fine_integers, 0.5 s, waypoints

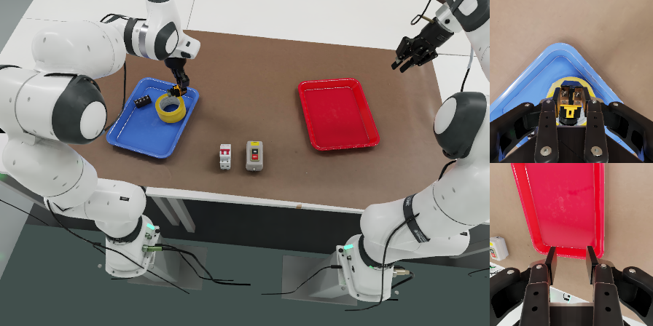R 536 -440 265, -11 36 -92, 7 -92 -37, 35. L 499 300 126, -2 -1 -100, -81 -58 2, 32. Camera -235 9 988, 45 3 -89, 10 -100 2
53634,-43986,26536,-27565,-1324,1301,3505,49941,29989,12641,27775,-14289,-181,3156

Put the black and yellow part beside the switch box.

55090,-48270,9009,-21828,-2007,1152,3559,40726,12768,12980,30530,-7434,-88,3
